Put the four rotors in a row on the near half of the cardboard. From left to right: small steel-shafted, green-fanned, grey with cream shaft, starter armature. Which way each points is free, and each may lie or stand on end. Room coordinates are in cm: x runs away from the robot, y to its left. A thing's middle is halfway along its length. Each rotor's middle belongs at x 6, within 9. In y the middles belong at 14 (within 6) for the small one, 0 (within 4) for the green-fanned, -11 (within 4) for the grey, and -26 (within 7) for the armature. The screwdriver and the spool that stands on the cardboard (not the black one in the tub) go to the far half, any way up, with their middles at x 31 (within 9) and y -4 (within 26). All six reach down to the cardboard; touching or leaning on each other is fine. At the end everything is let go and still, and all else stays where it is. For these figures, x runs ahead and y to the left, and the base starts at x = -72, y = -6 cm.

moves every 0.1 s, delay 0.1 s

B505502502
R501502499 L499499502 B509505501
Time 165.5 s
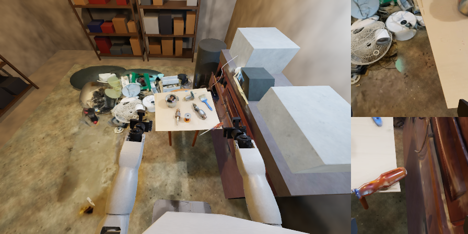C555 R597684354513561578599484497089e580651204 L446677363493558581599516497089e450651211 E500553

R501502499 B513507500
L500499502 B516509500
L499499501 B517510500
B517510500
B517511500
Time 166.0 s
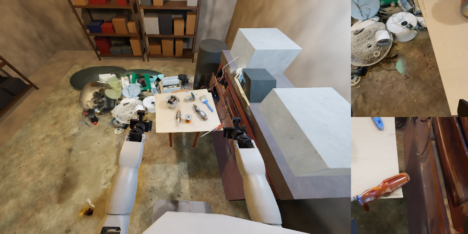C555 R601685358513561578599484497089e584652207 L449678368493558581599516497089e454652215 E500553

B517511500
B517511500
B518511500
B518510500
B518510500
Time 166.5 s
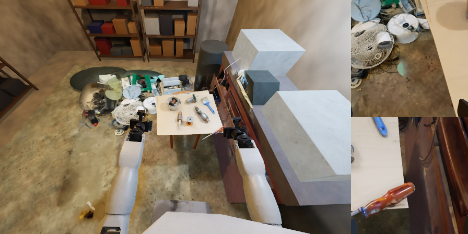C555 R600685357513561578599484496089e583652207 L449678367494558581599516496089e452652214 E500553

B518510500
B517510500
B517511500
B517511500
B517511500
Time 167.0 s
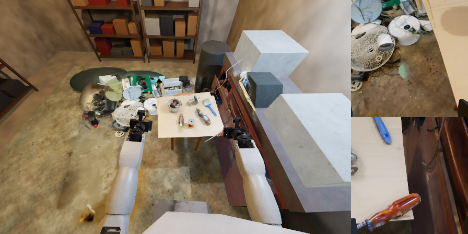C555 R594684360513561578599484497089e577652210 L443677370493558581599516497089e447652217 E500553

B517510500
B517510500
B517510500
B518510500
B518511500
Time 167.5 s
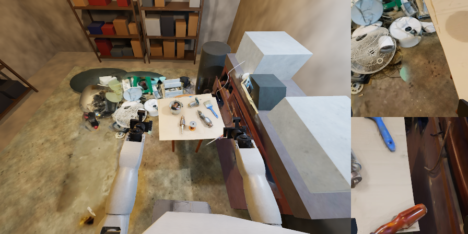C555 R599683358512561578599484498089e583650207 L447676366493558581599516498089e453650213 E500553

B518511500
B518511500
B517511500
B517510500
B517510500
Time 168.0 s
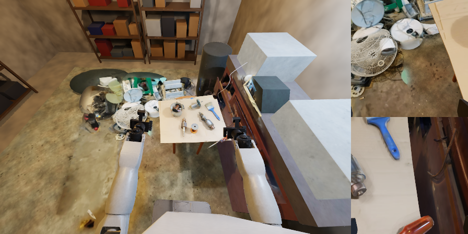C555 R597684362513561578599484497089e581651211 L446677371493558581599516497089e450651218 E500553

B517510500
B517510500
B517511500
B518511500
B518511500
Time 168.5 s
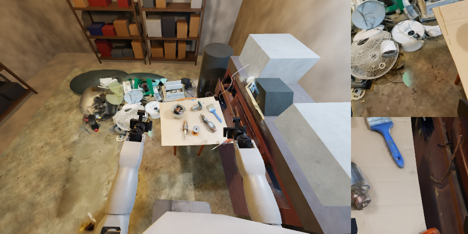C555 R602685357513561578599484497089e585652206 L450678366493558581599516497089e454653213 E500553

B518510500
B518510500
B517510500
B517510500
B517511500
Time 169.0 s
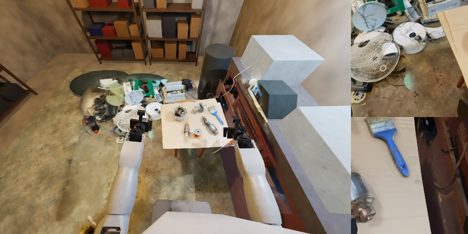C555 R596686356513561578599484496089e579653205 L445679366494558581599516496089e448653213 E500553

B517511500
B517511500
B517511500
B518510500
B518510500
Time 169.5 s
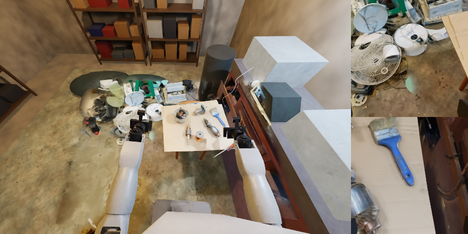C555 R598685356513561578599484496089e580652206 L446678367494558582599516496089e449652214 E500553

B518510500
B518510500
B517511500
B517511500
B517511500
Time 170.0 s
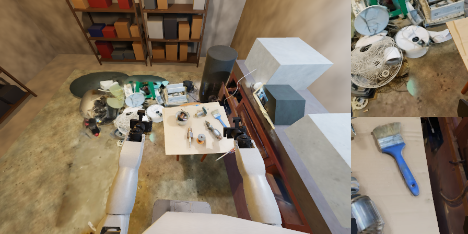C555 R595685359513561578599484497089e578652208 L443678368493558581599516497089e448652215 E500553

B517510500
B517510500
B517510500
B517510500
B518511500
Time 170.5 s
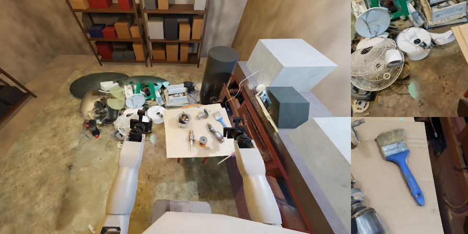C556 R596686357513561578599484496089e578653206 L445679367494558581599516496089e448653214 E500553

B518511500
B518511500
B518511500
B517510500
B517510500
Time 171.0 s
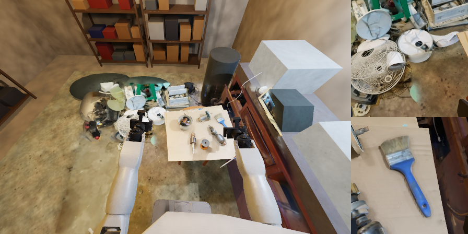C555 R598686356513561578599484496089e580653205 L447679367494558582599516496089e450653214 E500553

B517510500
B517510500
B517511500
B517511500
B517511500
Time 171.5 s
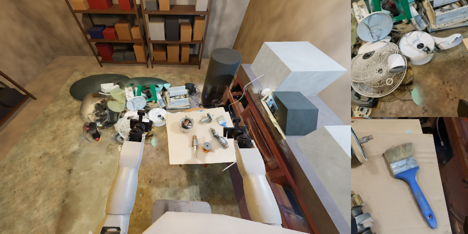C555 R596684358513561578599484497089e579652207 L445677368493558581599516497089e449652215 E500553

B518510500
B518510500
B518510500
B518511500
B517511500
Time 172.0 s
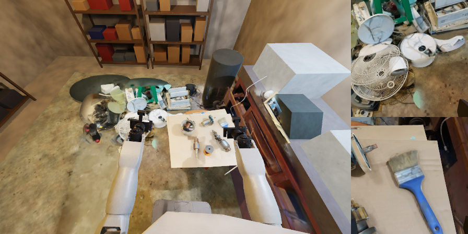C555 R598685358513561578599484496089e580652208 L447678369494558582599516496089e450652216 E500553

B517511500
B517510500
B517510500
B517510500
B517510500
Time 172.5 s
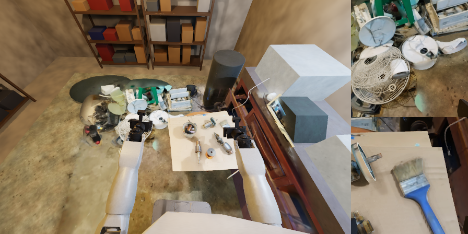C555 R595686356513561578599484496089e577653205 L443678366494558581599516496089e447653213 E500553

B518511500
B518511500
B518511500
B518511500
B517510500
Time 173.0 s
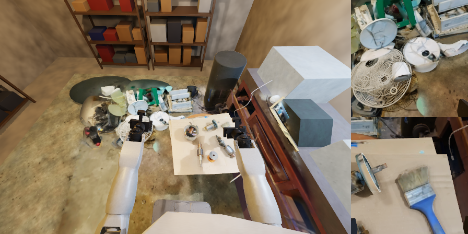C555 R595683357513561578599484496089e577651207 L443676368494558581599516496089e447651215 E500553

B517510500
B517510500
B517510500
B517511500
B517511500
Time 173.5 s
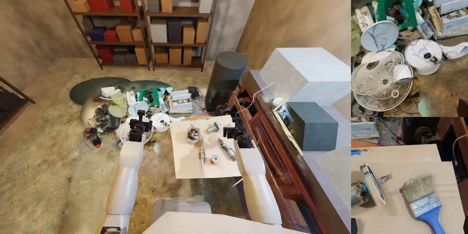C555 R597687357514561578599484495089e578654207 L446680369495558582599516495089e448654216 E500553

B517511500
B518511500
B518510500
B518510500
B518510500
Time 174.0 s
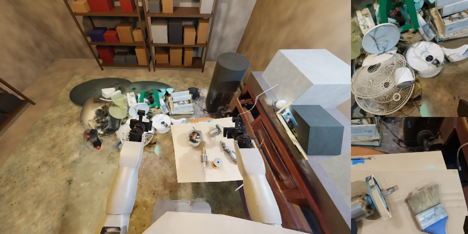C555 R596682360512561578599484497089e580650209 L445675369493558581599516497089e450650216 E500553

B517510500
B517511500
B517511500
B517511500
B517511500
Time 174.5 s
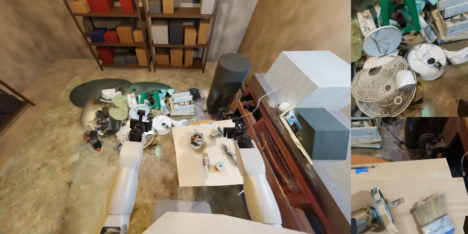C555 R599687354513561578599484496089e581655203 L448680364494558581599516496089e451655211 E500553

B517510500
B518510500
B518510500
B518510500
B518511500
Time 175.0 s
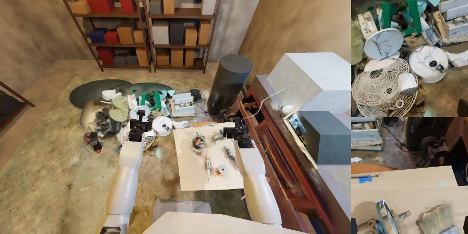C555 R594686360512561578599484497089e578653209 L443679368493558581599516497089e448653215 E500553

B513508500
B508506500
B504504500
hold
hold
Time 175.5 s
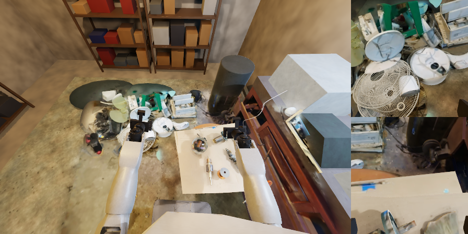C555 R595685357513561578599484497089e578652206 L443678367493558581599516497089e447652214 E500553

hold
R502502494499499500500
R504503489498497500500
R508507477495494501500
R512511467493492501500
R513509472494495500500
R514509472494495499500
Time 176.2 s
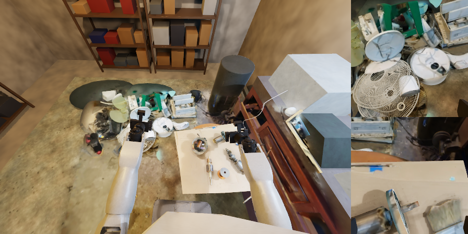C555 R596687349505566575599486506089e585650200 L443678367493558581599516497089e448652214 E500553

R510509469494493500500
R508509465493491501500
R511510474495495499500
R512509475495495499493
R510508471494493500493
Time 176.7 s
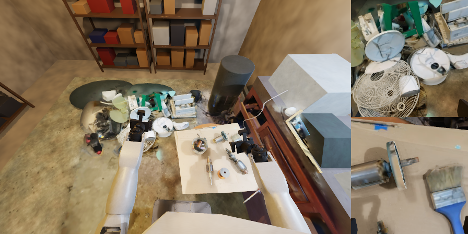C555 R601692335497574568598488518088e597646189 L443678367493558581599516497089e448652214 E500553

R510509465493492501500
R512509474494495499500
R510508475494495499500
R509507472494493500500
R511509466493492501500
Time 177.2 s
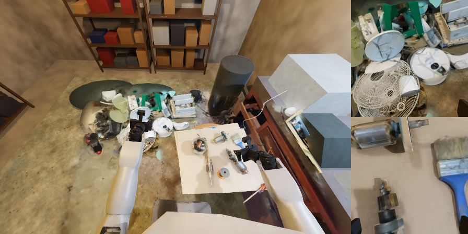C555 R603695322488580559595492530082e607641182 L443678367493558581599516497089e448652214 E500553

R511509474495495499500
R511508476495496499500
R508507474495494500500
R507507473494494500500e525481489
R510508475495495499500
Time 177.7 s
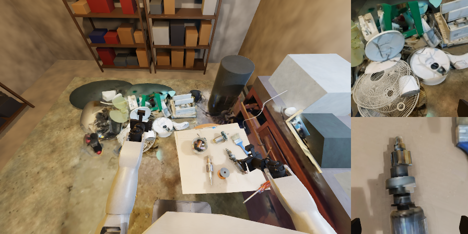C555 R607700308482585550591496540082e617634175 L443678367493558581599516497089e448652214 E500553

R506504485497496499500
R503503488498497500494
R502502489498498501494
R502503489497498500500
R504503490498498500500
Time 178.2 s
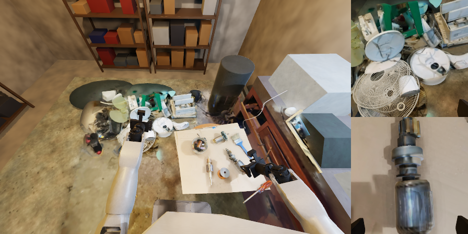C555 R609702301479587544589499545076e623628171 L443678367493558581599516497089e448652214 E500553

R503501493498498500500
R503502492
R503502492498498500500
R502502492e509492498
R502501495
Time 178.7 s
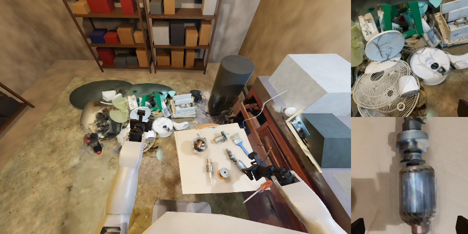C555 R610703297478589540588500548076e626626170 L443678367493558581599516497089e448652214 E500553

R501501498
hold
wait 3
R499506503
R500511506
R500522511500499500500
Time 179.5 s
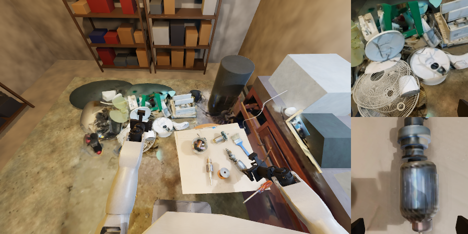C555 R610704296477589539587501549076e627625171 L443678367493558581599516497089e448652214 E500553

R500528518
R499524516500499499500
R497523516
R495526517
R497520513
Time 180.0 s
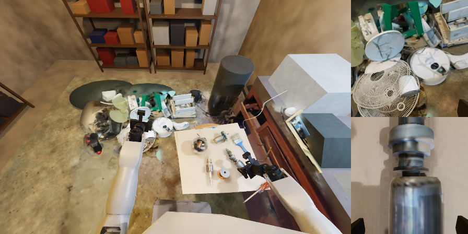C555 R609717302477589539586500550076e625630179 L443678367493558581599516497089e448652214 E500553

R496512509
R498509508
R500508504
R501502504
R501500502
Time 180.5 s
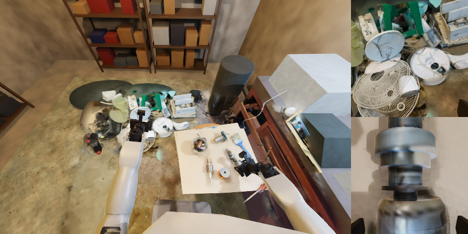C555 R608723305477589539587500550076e622633184 L443678367493558581599516497089e448652214 E500553

hold
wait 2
R499503503500500500486
R498507504500500500486
R498506502500500501460
R499502500500500501460
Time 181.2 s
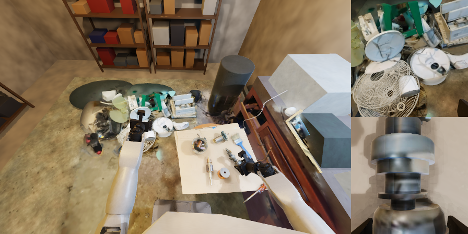C555 R608725307477589539587500550057e621634185 L443678367493558581599516497089e448652214 E500553

R500501499500500500460
R500501499500500500460
R500501499500500500460
R500498499
R500495500
R500488500
R500480500
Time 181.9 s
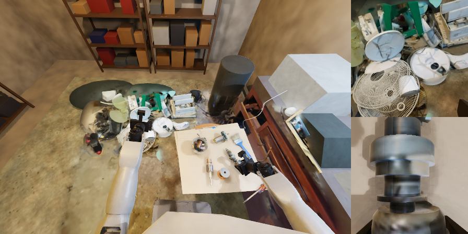C555 R608725306478589539587500550053e621634185 L443678367493558581599516497089e448652214 E500553

R498469502
R500459508
R501457517505499501490
R502462519505499500490
R501475514504499500490
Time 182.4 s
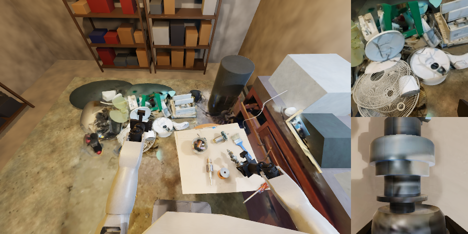C555 R607716303478591536587502550053e624631181 L443678367493558581599516497089e448652214 E500553

R499485510503499501490
R498488509503500502490
R498487511504500502490
R499486512504500501490
R499486512504499501490e505497504
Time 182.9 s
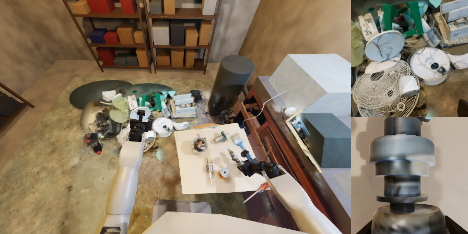C555 R607715303478591536587502550053e625631181 L443678367493558581599516497089e448652214 E500553

R499488511503499501490
R501492508
R500496504
hold
hold
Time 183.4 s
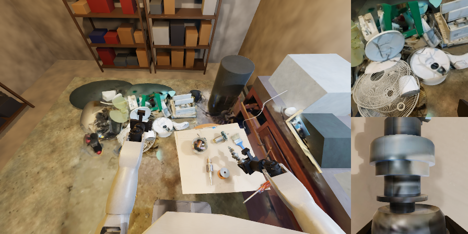C555 R607711306477589538586501550053e626630181 L443678367493558581599516497089e448652214 E500553

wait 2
R505500495500503500490
R509500490500505500490
R516508480500509500490
R520516473499512500490
R513515478498509500490
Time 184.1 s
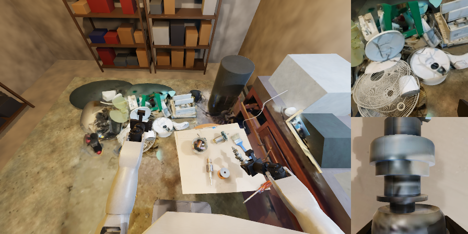C555 R613711302481589542590499543053e624630177 L443678367493558581599516497089e448652214 E500553

R502523484498506501490
R498528490499506502490
R502527496500505501490
R502525498
R500517501
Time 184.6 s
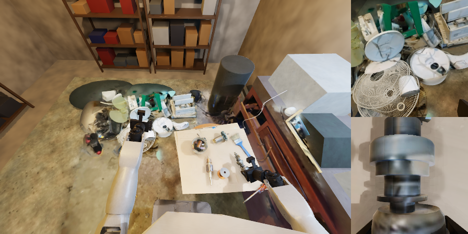C555 R615723296485590542595501532053e617633172 L443678367493558581599516497089e448652214 E500553

R500510503
R500507501500500500516e502500504
R500506498499500499516
R501506495498500499514
R501511489496500499500
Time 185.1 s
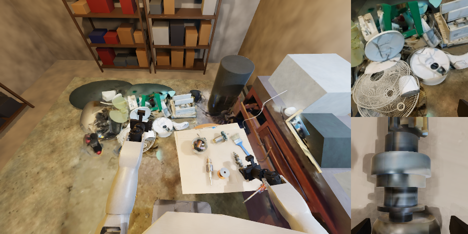C555 R615723300484587546594500533066e617634175 L443678367493558581599516497089e448652214 E500553

R500515485496500499500
R501515485496500499500
R500512487496500500500
R500502490 L506501497499503500500
R501491495 L513501494498505500500
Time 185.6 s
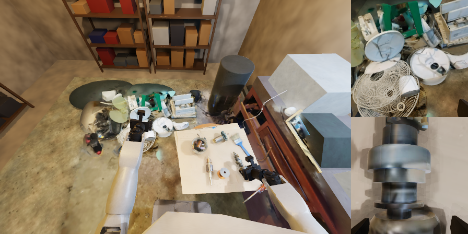C555 R615724298485589544595500533067e617634175 L444678367494558581599516496089e447652214 E500553

R501480496 L523503488497510500500
R503472497 L529504484495514501500
R502478497 L520505486496511501500
R503477496 L517503487497510502500
R505470497 L523502485496512502500
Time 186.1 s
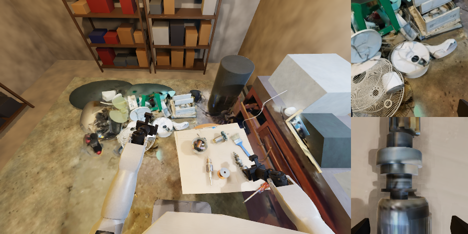C555 R616715297485589544595500533067e620630171 L456679361508562578596515478089e441651211 E500553

R507468498 L527503485496513501500
R513469503 L524504485496512502500
R514471505 L526504484495513503500
R514476505 L524503485496512502500
R514482507e519487505 L523502486497512502500
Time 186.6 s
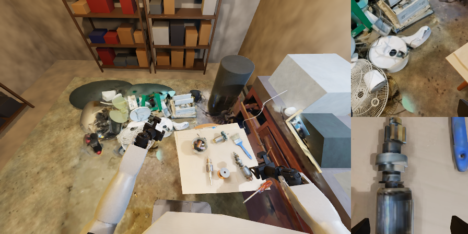C555 R622700298485589543595500532067e625625169 L471681352524568569588514455089e431649210 E500553

R513487507e519488507 L525502485496513503500
R513489506 L525502486496512503500
R510492505 L523500489497512503500
R506495504 L526501488497513503500
R504497503 L523501488497512503500
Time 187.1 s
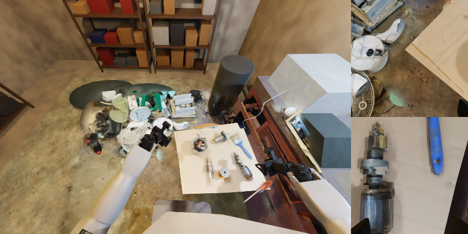C555 R627694300485589543594500533067e632621171 L484684344536574557575513436089e424647212 E500553

R502499502e509493503 L523501489497512503500
R501499501e510492503 L526501487497513503500
L523500489497512503500
L523500489497512504500
L526501489498513504500e496497517
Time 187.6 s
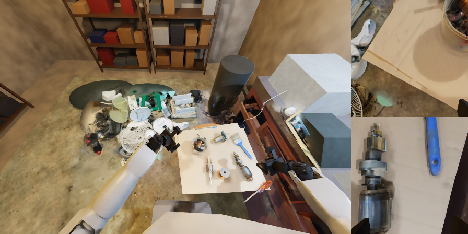C555 R628693301485589543594500533067e635619172 L499686335544579543558511419089e418644219 E500553

L524500490498512503500e500498515
Re508493502 L525501490498511503500
Re509492502 L530502487497513504500
L526502489498512503500
R503498502 L522500493499511504500
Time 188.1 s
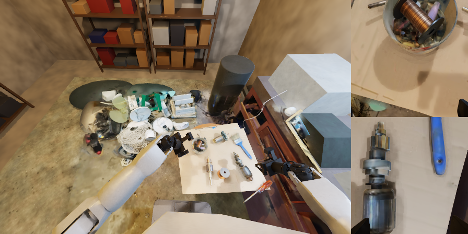C555 R627694300484589543594501533067e637618172 L514687325548583527537509407089e418643228 E500553

L523502491499512505500
L525502489498512504500
Re510491503 L525501491498512504500
Re512489503 L528502491499513505500e514500522
L528500492499512504500e517501519
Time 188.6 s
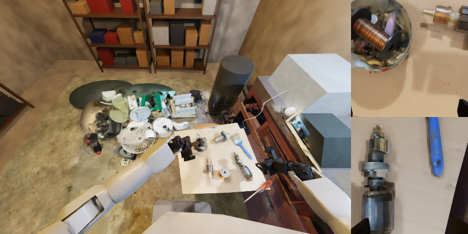C555 R627693301484589543594501533067e638616173 L525689318545588514515508401089e419641239 E500553

L533498490499512503500
L534502484498513503500
R499502499e509491503 L529501490500512504500
Re511490503 L529499493500512504500
L532499491500513504500e525500520
